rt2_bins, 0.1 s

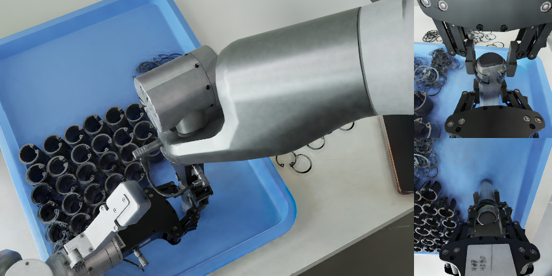R 389 8 125, 1 -1 -100, -97 -23 0, 33. L 389 7 67, 34 -91 -24, -94 -35 0, 28. Camera 134 57 801, 42 -12 -90, -28 -96 0

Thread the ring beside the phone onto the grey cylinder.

0 128 128 128 128 128 128 183 128 128 128 128 128 128 255
